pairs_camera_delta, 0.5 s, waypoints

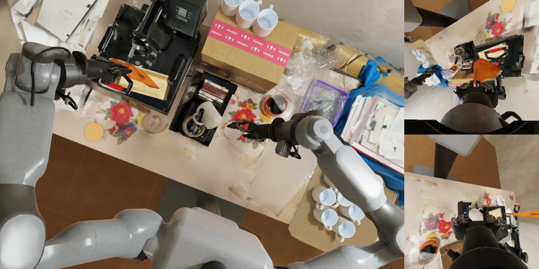R 126 -13 985, -60 -2 80, -73 -39 -55, 88. L -224 -197 818, 49 -18 85, -73 -63 28, 10. Camera 1331, 0 -5 -100

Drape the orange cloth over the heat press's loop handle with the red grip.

R: position x=+0 y=+0 z=+0 rotation rx=+0.1 ry=+0.0 rz=+0.0 grip=+1 | L: position x=+0 y=+0 z=+0 rotation rx=+0.0 ry=+0.1 rz=+0.0 grip=-10
